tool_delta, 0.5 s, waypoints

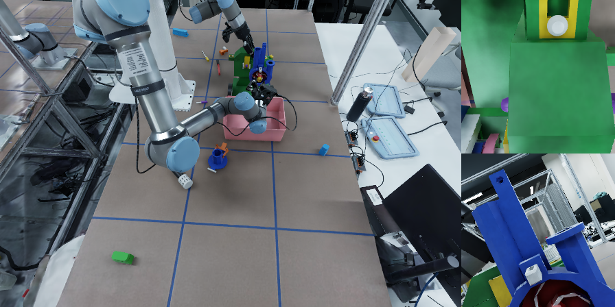R 147 792 1006, 9 -1 100, 89 44 -7, 46. L 125 745 1189, 50 86 -5, 9 0 100, 53. Camera 1012, 0 82 57, 100 0 0

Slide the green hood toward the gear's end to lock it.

R501500500500500501499 L501499498499500499514
